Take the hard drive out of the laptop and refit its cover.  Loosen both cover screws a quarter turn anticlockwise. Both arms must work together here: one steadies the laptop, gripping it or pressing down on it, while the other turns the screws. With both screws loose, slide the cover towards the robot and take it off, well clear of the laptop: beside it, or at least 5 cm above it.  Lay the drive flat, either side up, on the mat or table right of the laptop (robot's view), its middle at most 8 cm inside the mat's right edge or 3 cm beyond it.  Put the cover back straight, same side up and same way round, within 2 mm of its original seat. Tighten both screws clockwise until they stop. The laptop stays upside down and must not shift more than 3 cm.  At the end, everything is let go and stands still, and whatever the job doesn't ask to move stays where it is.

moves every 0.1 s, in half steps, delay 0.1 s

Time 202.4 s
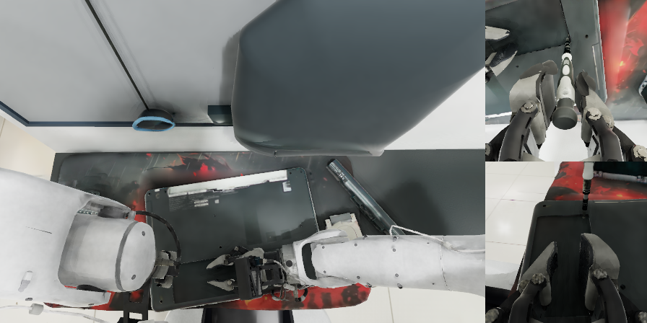C571 R476677248402516487487500599021e594611248 L458657252502600494401502510016e412529259

R506508497
R506510497
R504510497
R504510497
R504508497
R504508497
R504508497
R504508497
R504508497
R504508497 L500500502500508500490
R504508497 L500500502500516500490
R504508497 L500500500500518502490
R504508497 L500500500500518500490
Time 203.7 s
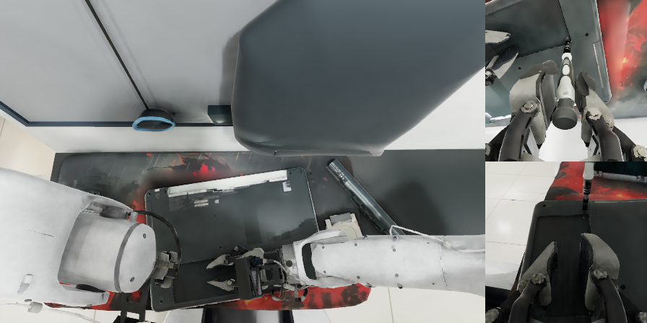C571 R476677248402516487487500599021e594611248 L458657252501600494402502519016e413528259

R504508497 L500500500500510500490
R504508497
R504508497
R504508497
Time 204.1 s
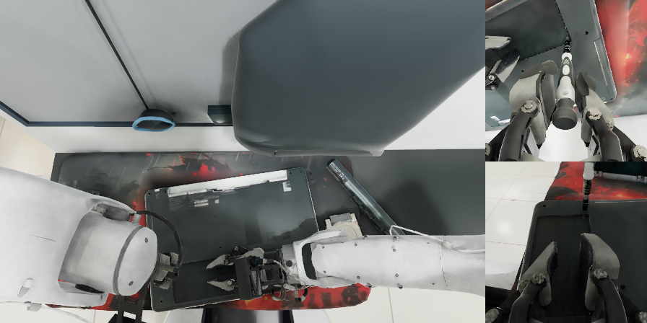C571 R476677248402516487487500599021e594611248 L458657252501600494403502523016e415527259

R504508497
R504508497
R504508497
R504508497
R504508497
R504508497
R504508497
R504508497
R504508497
R504508497 L498500500498514500490
R504508497 L498500500498528500490
R504508497 L498500500500534500490
R504508497 L498500500500534500490
R504508497 L498500498500520500490
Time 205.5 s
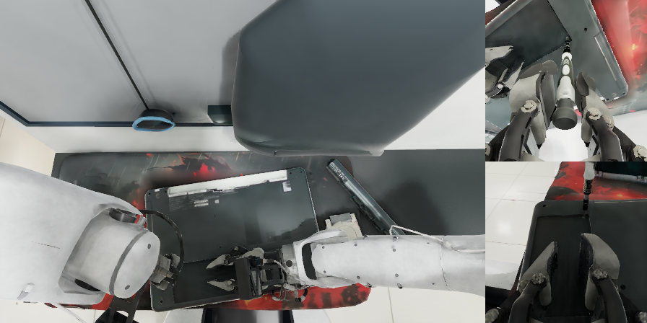C571 R476677248402516487487500599021e594611248 L458657252499600494410502544016e418525259

R504508497
R504508497
R504508497
R504508497
R504508497
R504508497
R504508497
R504508497
R504508497
R504508497
R504508497
R504508497
R504508497 L500500500500514500490
R504508497 L500500500500530500490
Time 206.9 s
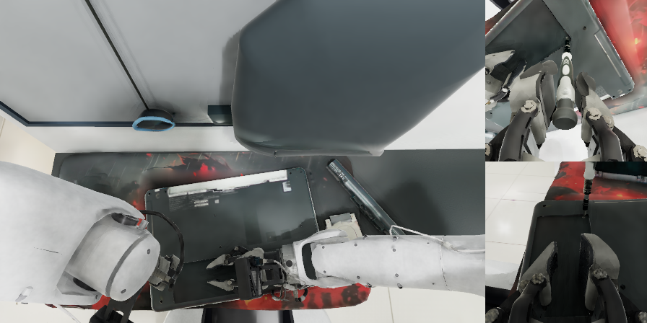C571 R476677248402516487487500599021e594611248 L457657252499600494412502548016e420524259

R504508497 L500500500500536500490
R504508497 L500500502500536500490
R504508497 L500500502500536500490
R504508497 L500500502500536500490
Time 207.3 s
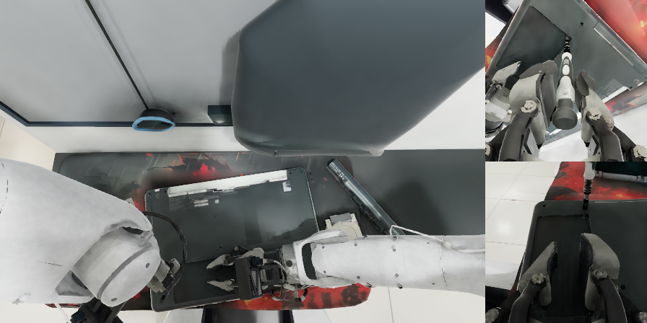C571 R476677248402516487487500599021e594611248 L457657252498600494427502569016e426522259

R504508497 L500500502500538500490
R504508497 L500500502500538500490
R504508497 L500500502500536502490
R504508497 L500500502500536502490
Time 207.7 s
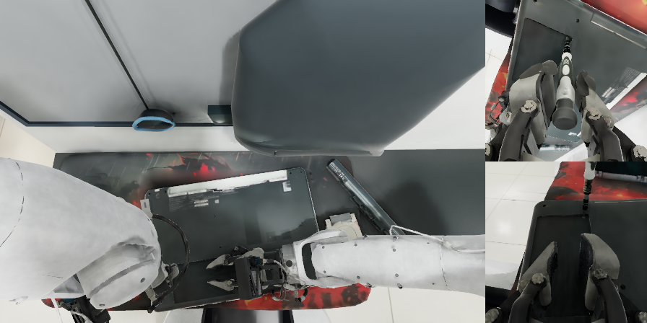C571 R476677248402516487487500599021e594611248 L457657252496600495449502586016e431520258

R504508497 L500500502500536500490
R504508497 L500500502500536500490
R504508497 L500500502500536500490
R504508497 L500500502500536500490
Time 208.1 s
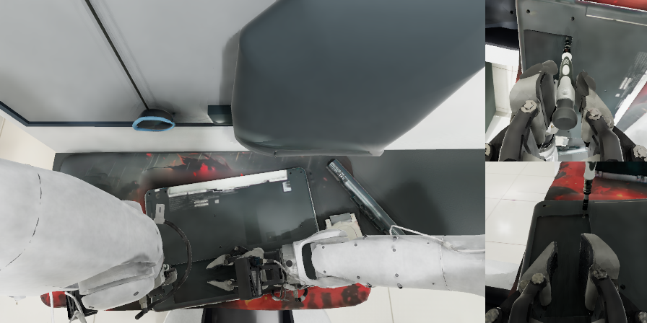C571 R476677248402516487487500599021e594611248 L458657252495600496473502596016e437518257

R504508497 L500500502500536500490
R504508497 L500500502500536500490
R504508497 L500500502500530500490
R504508497 L500500502500524500490e552488483
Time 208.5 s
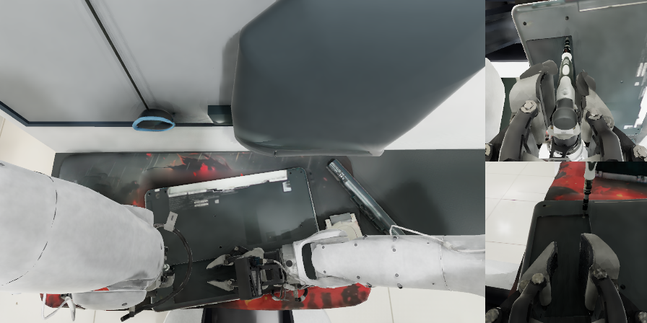C571 R476677248402516487487500599021e594611248 L458657253494600498501502600016e443517255

R504508497 L500500502500522500490e561488479
R504508497 L500500502502522500490
R504508497 L500500502502512500490
R504508497 Le513498496
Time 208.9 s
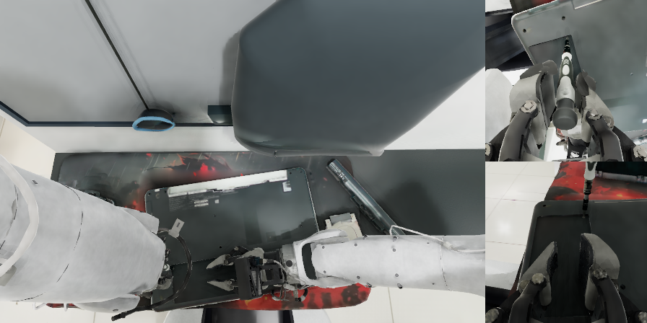C571 R476677248402516487487500599021e594611248 L458657253494600499514502599016e450515253

R504508497 Le510500496
R504508497
R504508497
R504508497
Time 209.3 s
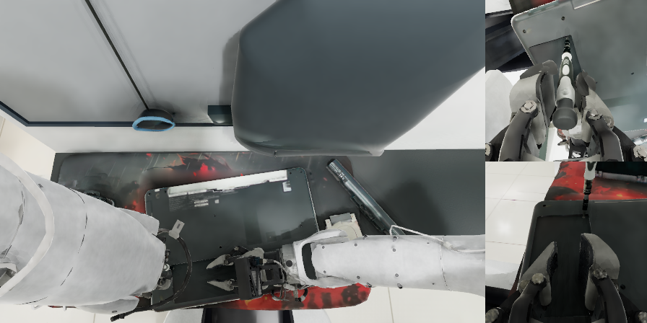C571 R476677248402516487487500599021e594611248 L458657253494600499515502599016e451515253

R504508497
R504508497
R504508497
R504508497
R504508497
R504508497
R504508497
R504508497 L502500502500490500490
R504508497 L500500502500480500490
R504508497 L502500502500476500490
R504508497 L502500502500476500490e500500500
R504508497 L502498502500486500490e506498497
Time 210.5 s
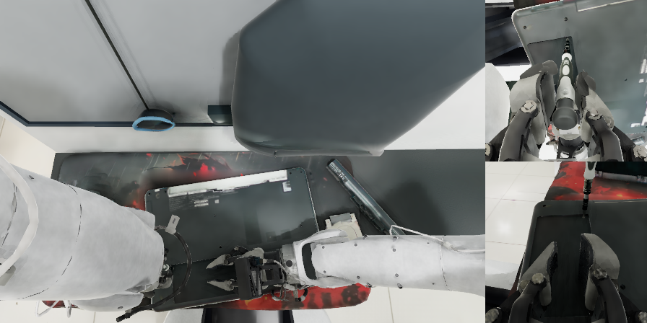C571 R476677248402516487487500599021e594611248 L457657252494600498499502600016e450515253

R504508497 L502496502
R504508497 L502492502
R504508497 L502488502
R504508497 L504492501
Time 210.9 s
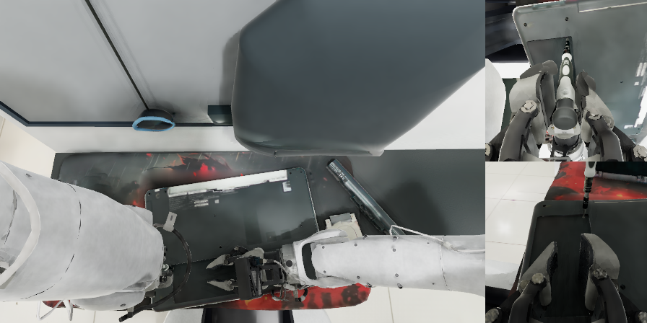C571 R476677248402516487487500599021e594611248 L457656253493600498497502600016e450514252

R504508497 L506496501
R504508497 L504498501
R504508497
R504508497
R504508497
R504508497
R504508497
R504508497
R504508497
R504508497
R504508497
R504508497
R504500497 L502496500500498500490
R504492497 L504492501500494500490
